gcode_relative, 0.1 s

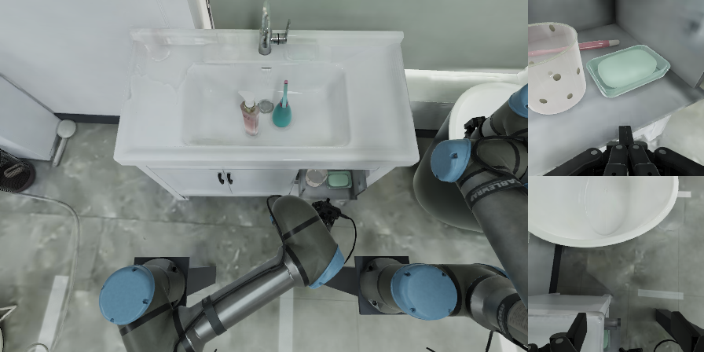R 338 -539 161, 1 -29 -96, -100 -4 0, 88. L 326 -267 -365, 71 -33 -62, -43 -90 -1, 0. Camera 62 37 884, 29 -1 -96, 0 -100 1

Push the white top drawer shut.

T2 G91 G1 X6.1 Y0.0 Z0.1 A0.0 B0.0 C0.0 S0.1
